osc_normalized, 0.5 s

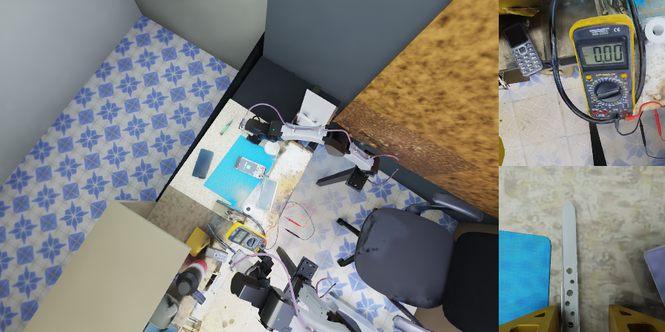R 576 -159 13, 49 5 -87, 10 -100 0, 24. L 280 318 272, 40 -7 -91, -17 -98 0, 93. Camera 389 137 1120, 9 -14 -99, -84 -54 0

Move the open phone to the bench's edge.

[-0.202, 0.129, 0.299, 0.006, -0.033, 0.024, 0.09, 0.055, -0.291, -0.186, -0.028, -0.030, -0.359, -1.00]
